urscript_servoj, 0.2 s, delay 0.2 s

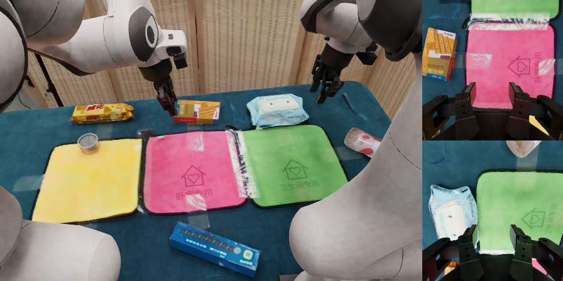R joints -2 4 -13 -130 13 129 19, 501 -343 179, -2 18 -98, -100 -5 1, 47. L joints -10 -8 -8 -140 -18 136 36, 451 69 212, 2 -21 -98, -100 -6 0, 47. Camera -183 -1 771, 66 -3 -75, -7 -100 -2
servoj([-0.0295, 0.0629, -0.2189, -2.2715, 0.2306, 2.2545, 0.3379]) # right
rq_move(115) # right
servoj([-0.1792, -0.1318, -0.1422, -2.4466, -0.3128, 2.3723, 0.6318]) # left
rq_move(115) # left

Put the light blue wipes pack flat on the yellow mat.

servoj([-0.0779, 0.2728, -0.2205, -2.0715, 0.3414, 2.2161, 0.2086]) # right
rq_move(114) # right
servoj([-0.2128, 0.0441, -0.1754, -2.3262, -0.3739, 2.4564, 0.6186]) # left
rq_move(116) # left
